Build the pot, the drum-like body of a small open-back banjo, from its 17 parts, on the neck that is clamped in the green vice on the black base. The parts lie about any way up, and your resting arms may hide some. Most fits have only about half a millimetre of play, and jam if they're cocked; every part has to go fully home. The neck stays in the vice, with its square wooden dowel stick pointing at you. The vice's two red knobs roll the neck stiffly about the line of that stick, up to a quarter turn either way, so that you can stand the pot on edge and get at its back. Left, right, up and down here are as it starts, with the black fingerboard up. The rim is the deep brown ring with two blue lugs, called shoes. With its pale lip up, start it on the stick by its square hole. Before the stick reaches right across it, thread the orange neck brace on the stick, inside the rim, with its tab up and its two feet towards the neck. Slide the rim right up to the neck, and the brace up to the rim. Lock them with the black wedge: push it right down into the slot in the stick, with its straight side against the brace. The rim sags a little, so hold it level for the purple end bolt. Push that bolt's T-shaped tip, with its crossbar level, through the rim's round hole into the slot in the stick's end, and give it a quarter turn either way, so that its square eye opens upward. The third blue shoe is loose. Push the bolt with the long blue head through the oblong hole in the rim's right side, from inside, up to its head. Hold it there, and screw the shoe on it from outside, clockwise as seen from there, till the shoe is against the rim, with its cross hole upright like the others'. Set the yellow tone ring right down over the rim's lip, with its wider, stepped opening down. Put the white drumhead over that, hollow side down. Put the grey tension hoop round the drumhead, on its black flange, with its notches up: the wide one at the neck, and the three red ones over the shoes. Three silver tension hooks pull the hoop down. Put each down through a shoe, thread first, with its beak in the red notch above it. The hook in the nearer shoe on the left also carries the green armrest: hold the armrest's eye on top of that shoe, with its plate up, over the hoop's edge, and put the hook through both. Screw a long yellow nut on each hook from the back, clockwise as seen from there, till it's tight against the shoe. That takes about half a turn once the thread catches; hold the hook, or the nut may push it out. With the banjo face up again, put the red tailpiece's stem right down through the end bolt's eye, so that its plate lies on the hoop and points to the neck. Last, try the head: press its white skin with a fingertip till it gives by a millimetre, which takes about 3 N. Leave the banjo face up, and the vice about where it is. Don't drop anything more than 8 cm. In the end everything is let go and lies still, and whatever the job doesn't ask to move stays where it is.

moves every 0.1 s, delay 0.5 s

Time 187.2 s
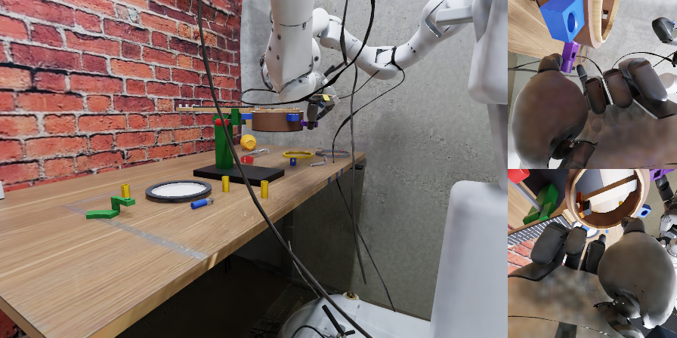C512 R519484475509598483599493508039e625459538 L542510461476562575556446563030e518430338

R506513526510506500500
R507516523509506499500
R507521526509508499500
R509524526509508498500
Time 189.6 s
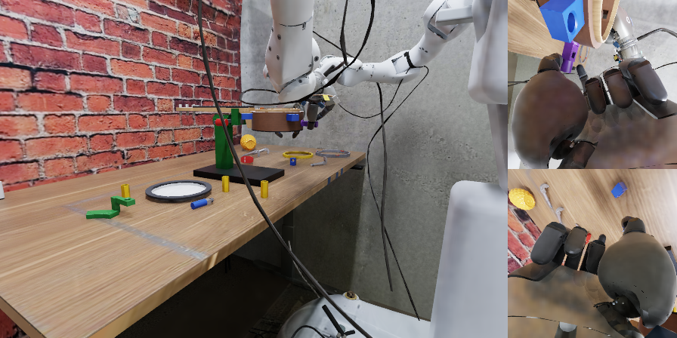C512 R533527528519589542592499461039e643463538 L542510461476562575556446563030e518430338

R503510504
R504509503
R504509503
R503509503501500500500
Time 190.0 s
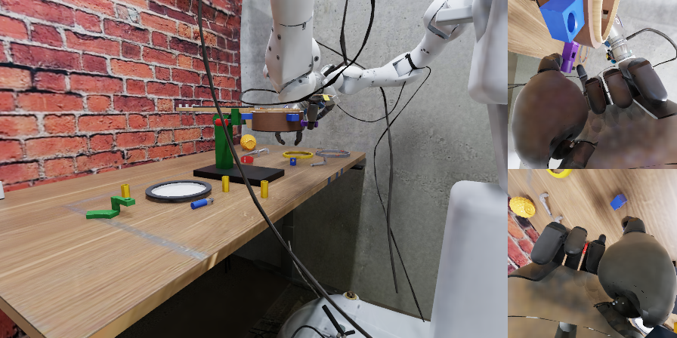C512 R535534531521587544591499459039e644465537 L542510461476562575556446563030e518430338

R503509503
R503506500
R502503500
hold
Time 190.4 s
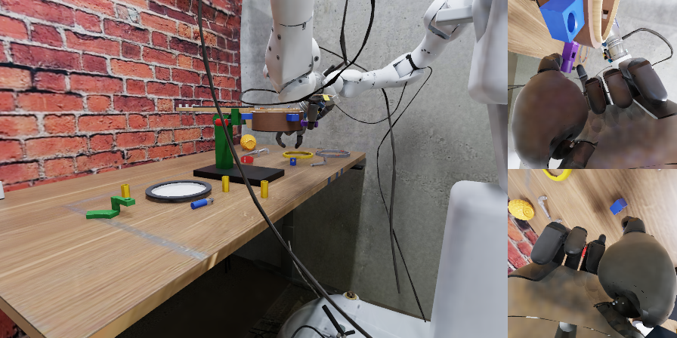C512 R536537533521587544591499459039e645465537 L542510461476562575556446563030e518430338

hold
hold
R503512504
R505520507
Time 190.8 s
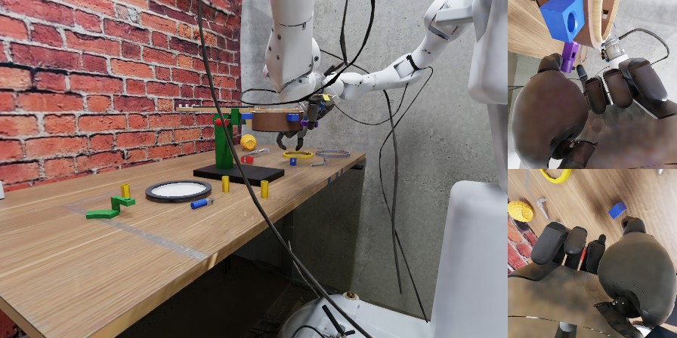C512 R537539534521587545591499459039e646466536 L542510461476562575556446563030e518430338

R507521507
R506518506
R504515505
R505514504500501499500
R504511503
R502509502
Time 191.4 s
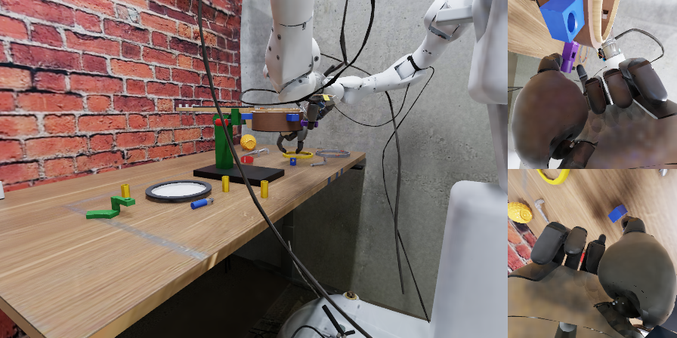C512 R537544535521587545591500459039e647466536 L542510461476562575556446563030e518430338

R501508503
R502508502
R502508502
R502507501
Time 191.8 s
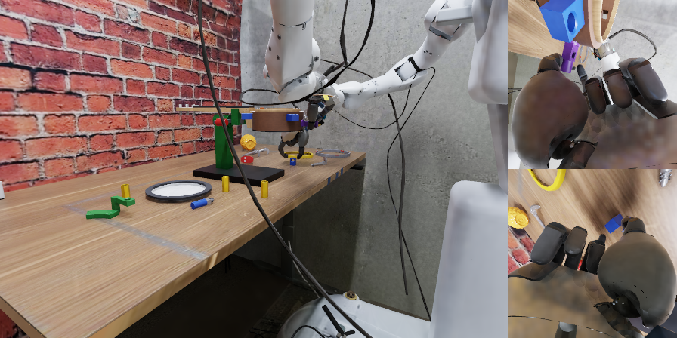C512 R539549538522587545591499458039e647467535 L542510461476562575556446563030e518430338

R501505500
R501502499
R500501498
hold
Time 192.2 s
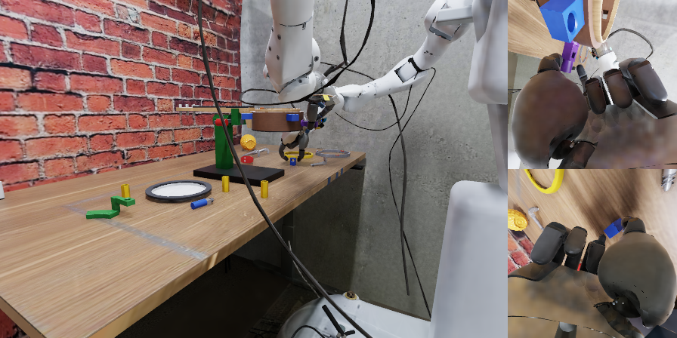C512 R540552539522587545591499458039e648468535 L542510461476562575556446563030e518430338

hold
hold
hold
R500500498499501501500
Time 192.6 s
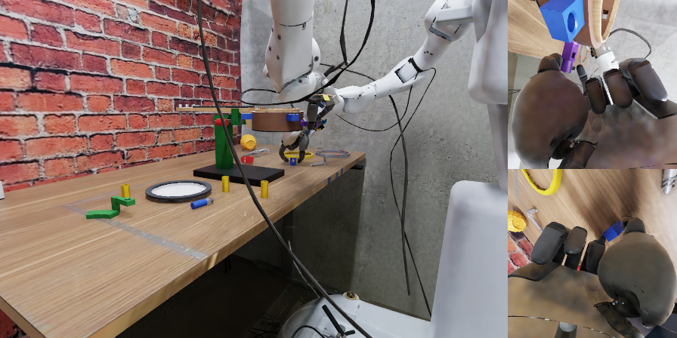C512 R540553540522587545591499458039e648468535 L542510461476562575556446563030e518430338

R499500497
R499500498
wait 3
R499499500500500500460
R499499500500500500460
R499499500500500500485
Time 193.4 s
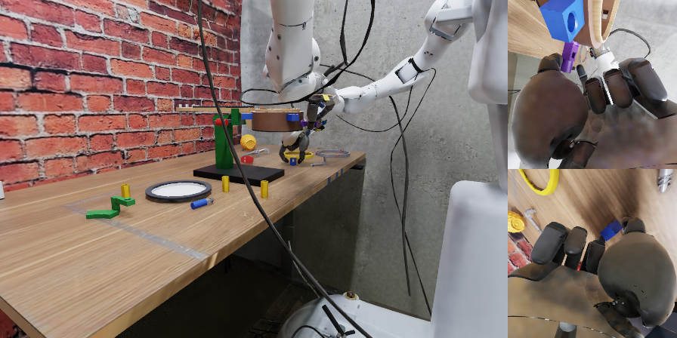C512 R540553539522587544590499457039e648469535 L542510461476562575556446563030e518430338

R500499500500500500485
R500499501500500500485
hold
hold
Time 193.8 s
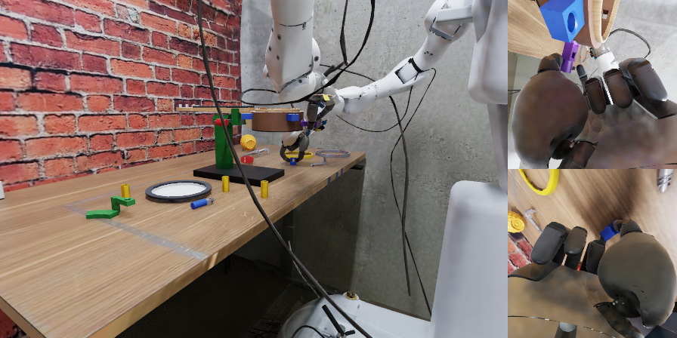C512 R540553539522587544590499457018e648469535 L542510461476562575556446563030e519430337

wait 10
L507494493499500500500
L515488486498500501500
L513483487492500504500
L506482493487500508500
L500479499486500510500
L500481500486500510500
L499483499485501510500
L499483499485502511500
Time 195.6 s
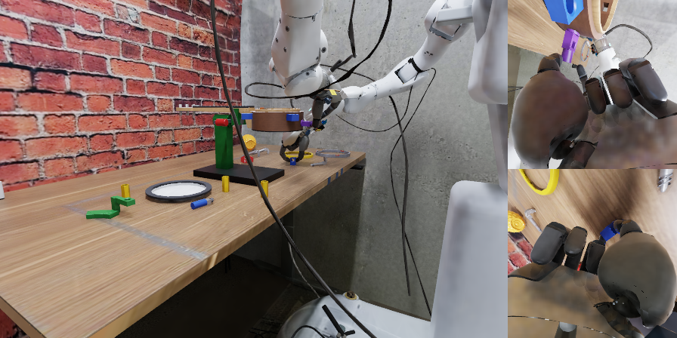C512 R540553539522587544590499457018e648469535 L546508457475565572556449565030e522429333

L498483500485502511500
L499484500485502511500
L499490501491501507500
L500495502498501504500
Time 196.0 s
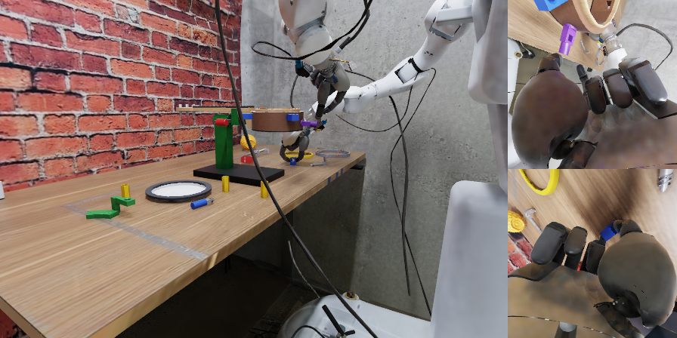C512 R540553539522587544590499457018e648469535 L547502455466577554560474576030e525418331

hold
hold
hold
hold
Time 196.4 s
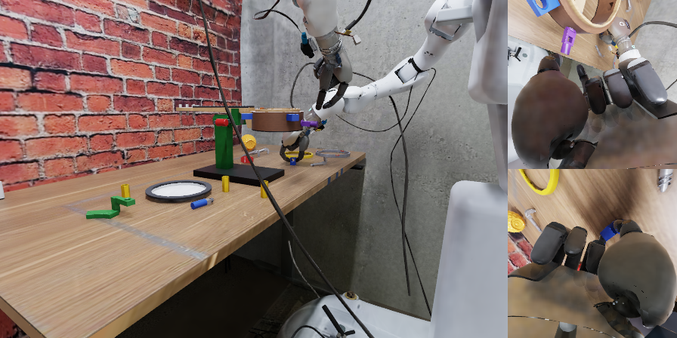C512 R540553539522587544590499457018e648469535 L546498454457581539563495578030e521405340

Le499514495
Le498528490
Le498536489
Le498537490
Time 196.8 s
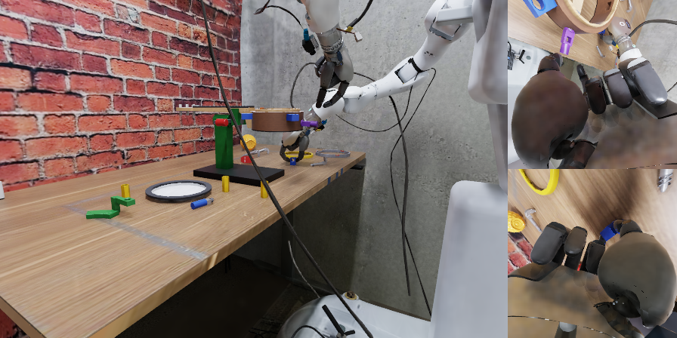C512 R540553539522587544590499457018e648469535 L547497454456581539563498577030e521404341

Le498537492
Le499538494
Le500539496
Le500539497
Le502540499
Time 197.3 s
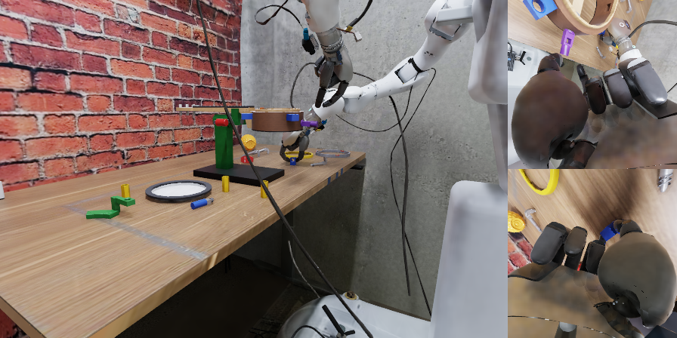C512 R540553539522587544590499457018e648469535 L546497454455581539563498577030e520413338

Le503542500
Le504544503
Le505545504
Le505541506
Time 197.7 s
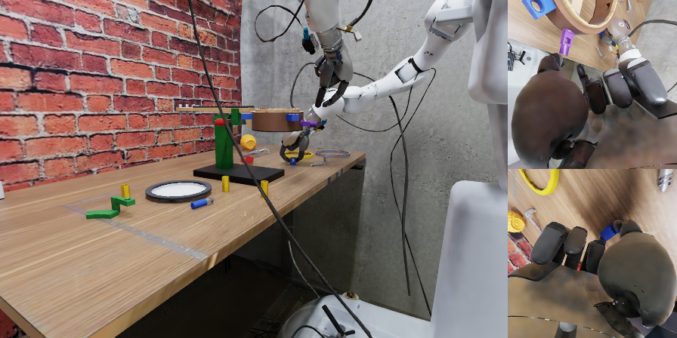C512 R540553539522587544590499457018e648469535 L546497454455581539563498577030e520428336

hold
hold
hold
hold
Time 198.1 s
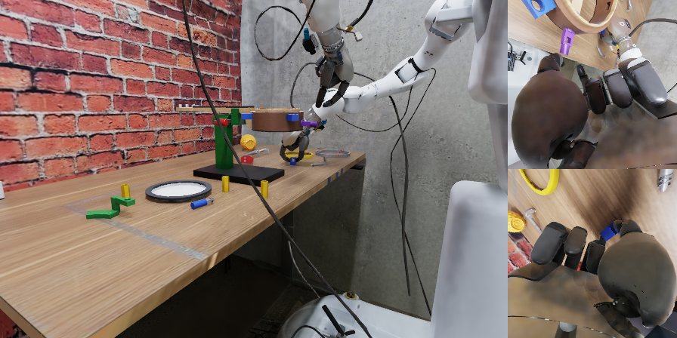C512 R540553539522587544590499457018e648469535 L547497454455580539564499577030e520442337

hold
hold
R500488500 L486497494498496496505
R500476500 L472494489496491492505
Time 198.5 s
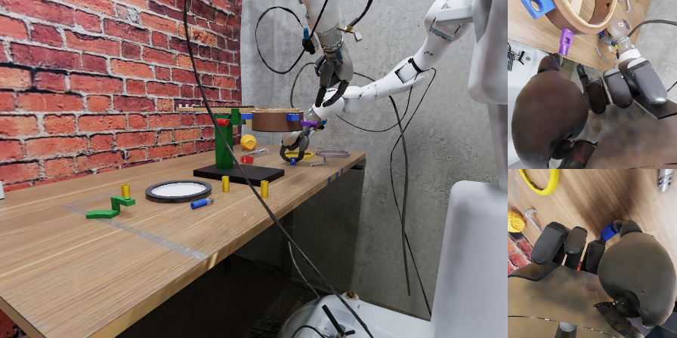C512 R540553539522587544590499457018e648469535 L546497455455580539563498577030e521450338

R498475501 L469495490497490494500
R497472498499499500490 L469495490498490494500
R499467494 L469495488497489492500e506496491
R497468497499498500490 L471497490497490493500e504501495
R495470491498496500490 L475499491498491494500
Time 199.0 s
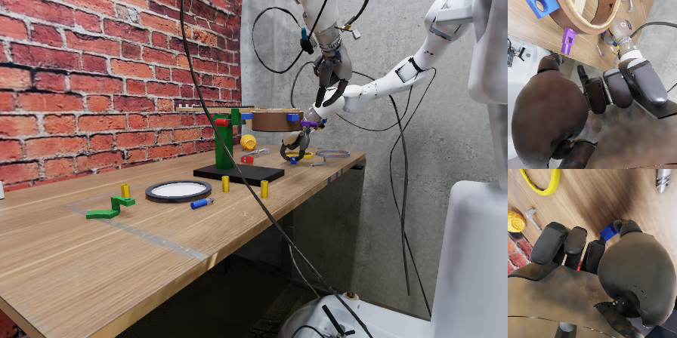C512 R540551538522587544590499457018e648467535 L544496453458583536561496579033e522449336

R495470487497495499490 L475500490498491493500
R492465484496494499490 L471501488498490493500
R492465484496493500490 L472504487498489493500
R492465483497492500490e500492503 L473507486498489493500e506505495
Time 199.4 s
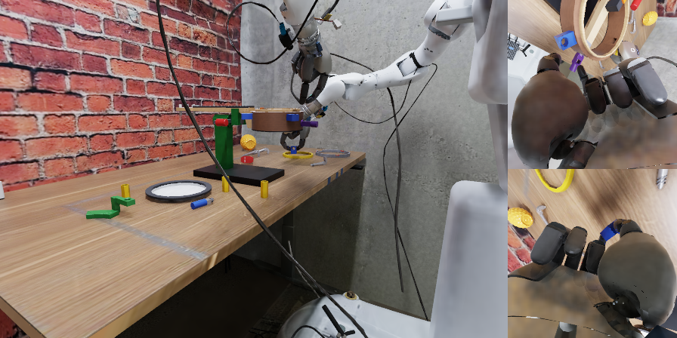C512 R540540537522588543591498458018e649462537 L532494448462589527548494587034e524445332

R493467482497492500490e498494502 L473508487498489494500e505509497
R493468480496492501490 L474510487498489494500
R494469479496492501490 L475512487498489494500
R493468482497492501490 L475513487497489494500
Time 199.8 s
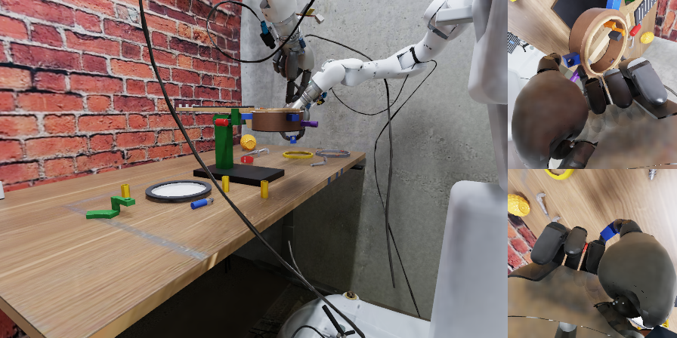C512 R538527530520590539594493467018e649457539 L521494444469593519534492594034e526444330

R493468481498491501490 L475513487498489494500e503507498
R493468481498491502490 L476515486498489494500e504510498
R493468479497491503490 L477515486498489494500
R494468480497491503490 L478514487499489494500
